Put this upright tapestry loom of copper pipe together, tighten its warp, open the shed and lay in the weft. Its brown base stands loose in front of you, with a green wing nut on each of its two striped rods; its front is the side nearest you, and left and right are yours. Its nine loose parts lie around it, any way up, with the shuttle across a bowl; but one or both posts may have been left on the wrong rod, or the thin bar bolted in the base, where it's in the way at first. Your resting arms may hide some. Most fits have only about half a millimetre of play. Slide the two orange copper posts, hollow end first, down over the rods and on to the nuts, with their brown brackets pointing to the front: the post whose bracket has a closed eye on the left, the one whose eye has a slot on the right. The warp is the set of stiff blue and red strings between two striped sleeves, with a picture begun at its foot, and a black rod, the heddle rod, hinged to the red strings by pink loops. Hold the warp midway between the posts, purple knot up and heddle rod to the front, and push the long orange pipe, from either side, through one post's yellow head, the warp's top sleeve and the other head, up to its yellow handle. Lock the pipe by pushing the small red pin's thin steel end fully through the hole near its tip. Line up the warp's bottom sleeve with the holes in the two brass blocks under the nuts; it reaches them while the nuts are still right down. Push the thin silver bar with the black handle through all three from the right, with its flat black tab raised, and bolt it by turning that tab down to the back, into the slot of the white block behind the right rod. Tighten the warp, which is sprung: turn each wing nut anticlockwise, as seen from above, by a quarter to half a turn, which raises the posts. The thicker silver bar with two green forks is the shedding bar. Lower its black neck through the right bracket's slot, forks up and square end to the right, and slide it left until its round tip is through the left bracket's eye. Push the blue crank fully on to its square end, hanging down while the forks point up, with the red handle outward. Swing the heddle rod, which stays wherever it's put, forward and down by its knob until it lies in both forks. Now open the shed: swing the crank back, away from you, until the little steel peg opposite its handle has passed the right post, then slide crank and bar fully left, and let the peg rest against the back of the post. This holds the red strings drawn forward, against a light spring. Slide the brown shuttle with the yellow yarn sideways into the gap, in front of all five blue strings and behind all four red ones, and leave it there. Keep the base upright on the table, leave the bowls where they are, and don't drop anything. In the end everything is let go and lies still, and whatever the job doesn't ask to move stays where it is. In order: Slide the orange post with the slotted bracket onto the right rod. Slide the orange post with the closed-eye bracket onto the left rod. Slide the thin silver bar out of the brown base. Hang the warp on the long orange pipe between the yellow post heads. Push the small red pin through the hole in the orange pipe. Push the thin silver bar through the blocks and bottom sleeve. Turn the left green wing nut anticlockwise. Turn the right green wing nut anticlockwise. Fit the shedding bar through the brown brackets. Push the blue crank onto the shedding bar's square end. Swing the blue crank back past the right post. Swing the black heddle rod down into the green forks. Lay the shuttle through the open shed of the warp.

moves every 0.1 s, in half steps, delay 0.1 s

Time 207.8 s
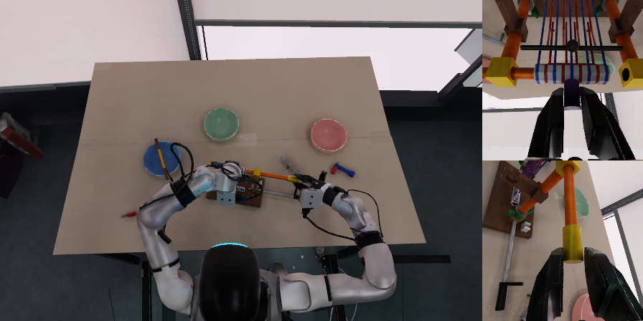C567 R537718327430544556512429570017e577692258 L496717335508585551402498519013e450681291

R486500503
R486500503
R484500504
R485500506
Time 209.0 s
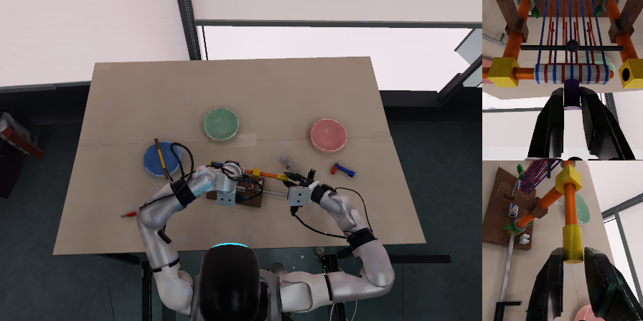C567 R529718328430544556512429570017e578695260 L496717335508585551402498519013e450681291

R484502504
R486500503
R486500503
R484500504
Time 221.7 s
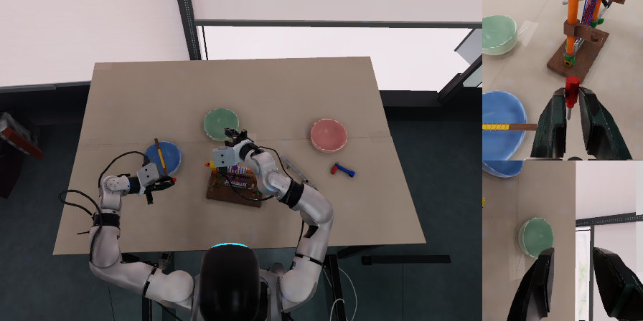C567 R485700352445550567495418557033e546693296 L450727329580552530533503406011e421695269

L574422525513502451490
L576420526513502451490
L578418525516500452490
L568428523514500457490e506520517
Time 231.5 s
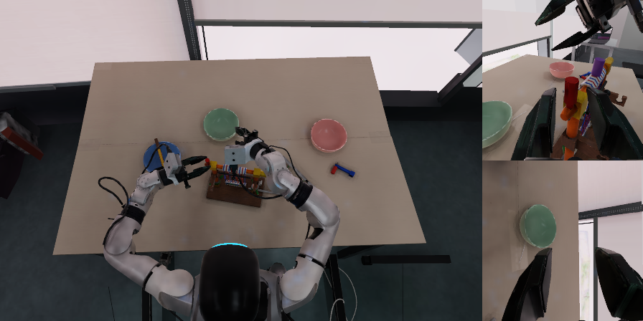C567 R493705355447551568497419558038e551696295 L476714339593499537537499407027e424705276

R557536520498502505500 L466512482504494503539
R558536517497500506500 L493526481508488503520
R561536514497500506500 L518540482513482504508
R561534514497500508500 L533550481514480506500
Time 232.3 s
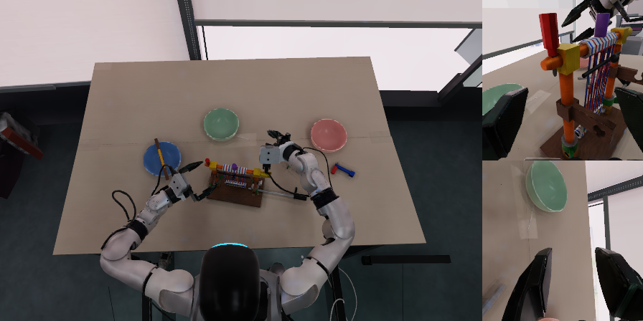C567 R519720361448551568503421561038e562704287 L476728335583499556556511418080e421710271

R552538475500498509500 L520544494512476505500
R551544469499498507500 L518544495511476503500e510544497
R541534461502496508500 L512538494510478502500e509540495
R540532455502498508500 L508526494510478502500
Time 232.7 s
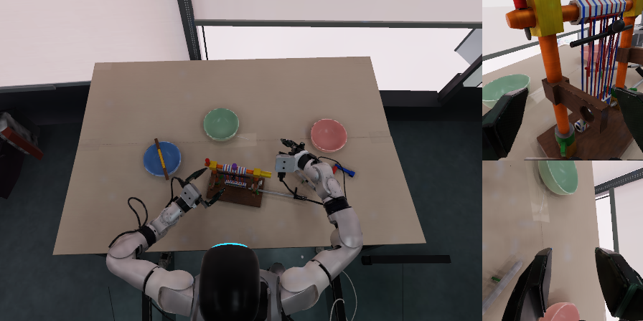C567 R530729357447551568504422562038e568707281 L479737334573498568568516428080e423716271

R538532451502498508500e529516451 L508516494510480502500
R531530446503498510500e526512450 L510518488505482502500
R532524445504498507500 L511520486503484501500
R532520445505498504500 L510522484503486501500
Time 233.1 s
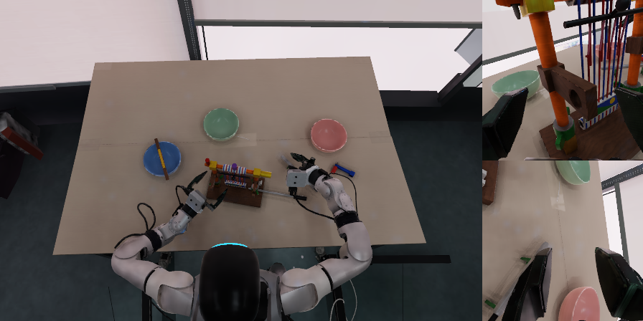C567 R538736348446550568507422563038e573709273 L480740334563494577577520439080e424721271

R529524442503496505500 L511520483502486499500
R529526438501498506500 L511518483500486500500
R524520450499498507500 L511514483500490500500
R516514458499500507500 L514514484500488500500
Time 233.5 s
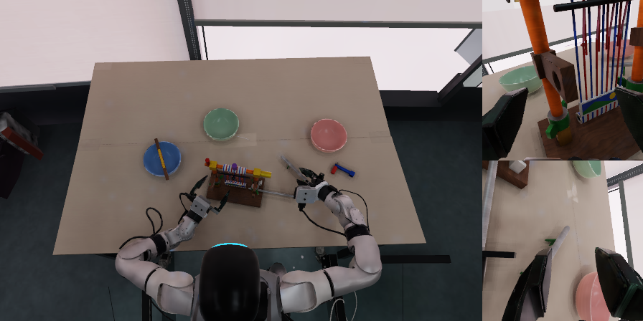C567 R544741338445549568507422562038e576707265 L481743333556493583582520447080e426724270

R515514463501502506500 L516516483500486500500
R519520463 L522516482497484499500
R514520466497502504500 L524514481497482499500
R515524468 L528512484496482497500
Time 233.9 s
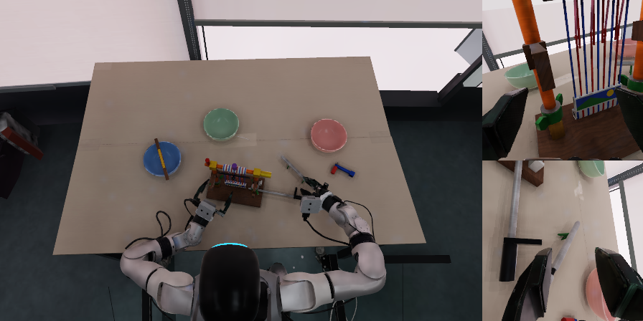C567 R547745331444547568509422562038e578706261 L483745331545492589588519457080e428728271

R516528465 L528510485495482498500
R516532465 L526508489494484497500
R518534466496504500500 L527506491491484496500
R517536468496506500500 L524502494490486494500
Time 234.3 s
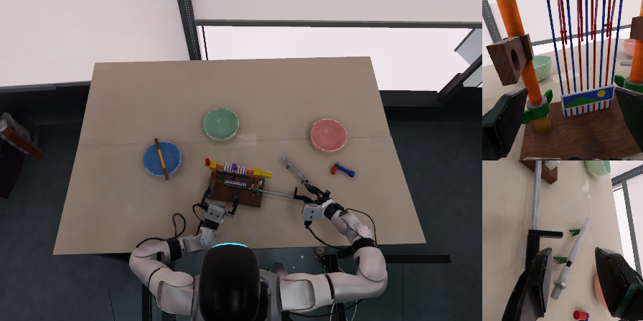C567 R549748326444547568509422562038e578706258 L487747330534494594593516467080e433733272

R516538469495506498500 L521500498490486494500
R511530478 L515500499493490495500
R509528482 L512498498493494495500
R510528484 L510498497493496495500
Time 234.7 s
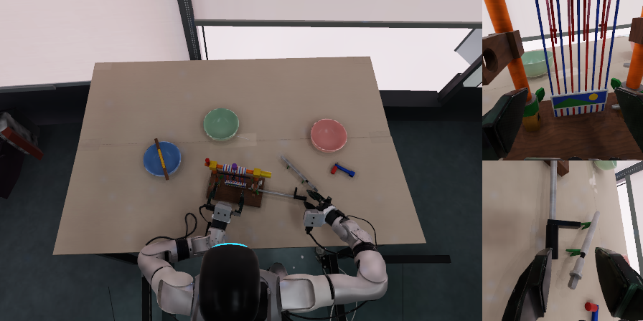C567 R551753323446548569510422562038e578707257 L490747330526498597596512474080e437735273

R511528483496504500500 L512496496493496495500e512512496
R511526483496504500500 L513496495495496494500e513512495
R510522484496504500500 L510496497495498496500
R506518486494502501500 L512494498492494493500
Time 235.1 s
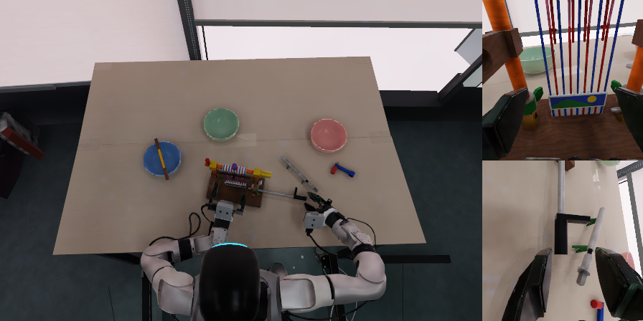C567 R552755322447548570510422562038e578708257 L491747331522501598597508478080e439737273

R505514488494502501500 L515494499488490490500
R503512489494502501500 L517494498488492490500
R503510489 L509496495493498495500
R504510491 L506496495
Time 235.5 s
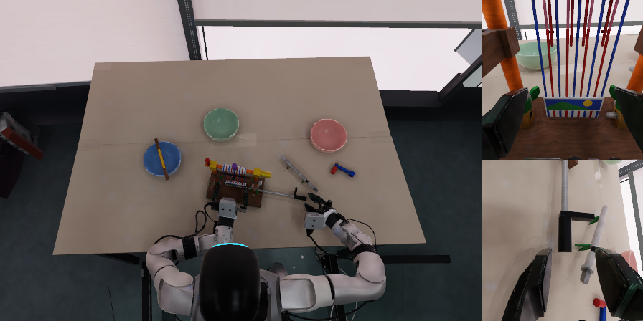C567 R552756322447549569510422562038e578709257 L492747331516505598599503483080e442738275

R503508492 L508496494
R503504496 L508496494
R503502496 L508496494
L506496495
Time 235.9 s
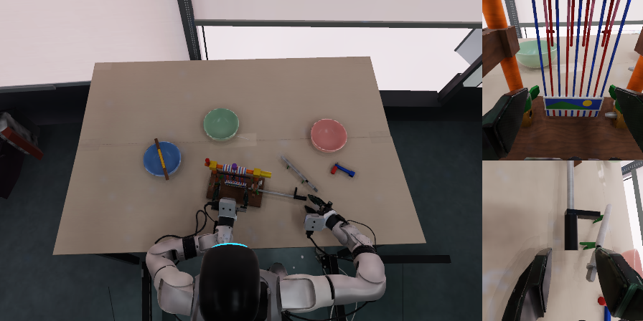C567 R553757321447550569511423563038e578709256 L492747331517506598599503483080e442738275

L504498495
L503500496
hold
hold
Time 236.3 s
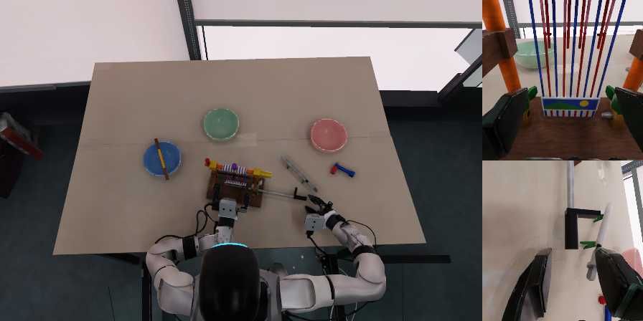C567 R553757321447550569511424564038e578709257 L493746331517506598598502482080e442738275

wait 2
R496504509488500502500 L504500507
R492508515474498507500 L506502517
R497508515479500504500 L504502516
R496512509486500503500 L498504519
R493512508492500502500 L498502519
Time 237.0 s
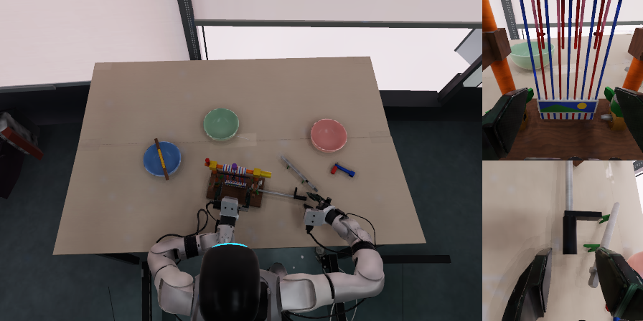C567 R552758323445556563512431571038e578709259 L494747332518506598598503482080e443738275

R491510514495500503500 L499502521
R491510514 L500500518
R491510514 L500500518
R491510514 L501500520
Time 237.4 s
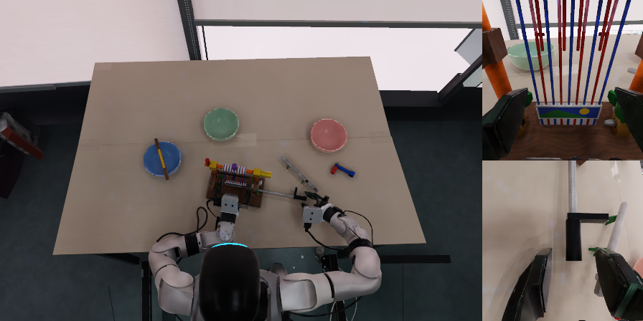C567 R550760325445557561513434574038e577711260 L494747335518506598598503482080e444738276

R494508510 L499500516
R496504505 L497500511
L497500506
R496502502499498498469 L498498505499498498479
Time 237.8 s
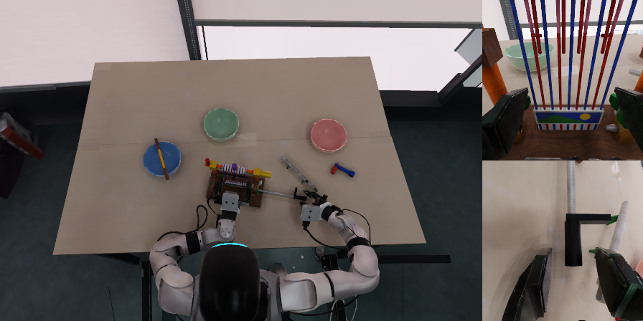C567 R550761326445557561514434574038e576713261 L495747336518506598598503482080e445737277

R498500501499498498469 L498498505499498498479
R498500501499498498482 L497500504498498501488
R498500501502498499493 L499500503500500500493
R498500501502498499493 L499500503500500500493
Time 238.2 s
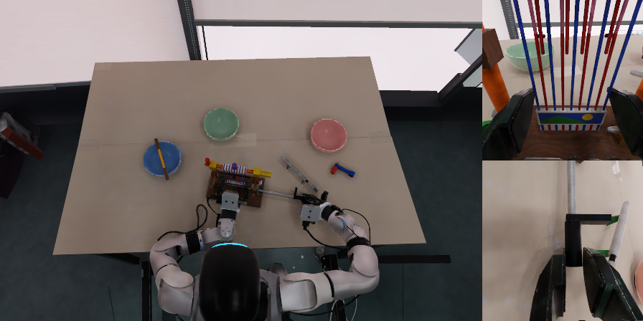C567 R550761326445557561513434574014e576713261 L494747337518506598598503482066e445737277

R498500501500500500493 L500500500500500500493
hold
hold
hold
